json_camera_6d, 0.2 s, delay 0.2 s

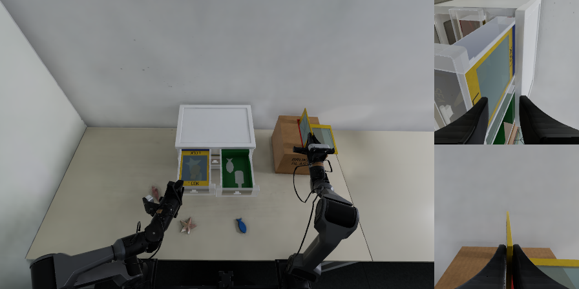R 403 -37 989, 5 -88 48, 100 5 -1, 4. L -138 155 855, 25 -55 79, 3 -82 -58, 26. Camera 1055, 2 -57 -82
{"right": {"position": [0.403, -0.037, 0.989], "rotation": [0.015, -0.481, -0.876, 0.999, 0.051, -0.011], "gripper": 0.004}, "left": {"position": [-0.138, 0.155, 0.855], "rotation": [-0.968, -0.165, 0.188, 0.027, -0.816, -0.578], "gripper": 0.026}}

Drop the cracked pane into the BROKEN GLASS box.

{"right": {"position": [0.403, -0.029, 0.998], "rotation": [0.021, -0.491, -0.871, 0.998, 0.059, -0.009], "gripper": 0.000}, "left": {"position": [-0.138, 0.155, 0.855], "rotation": [-0.968, -0.165, 0.188, 0.027, -0.816, -0.577], "gripper": 0.027}}
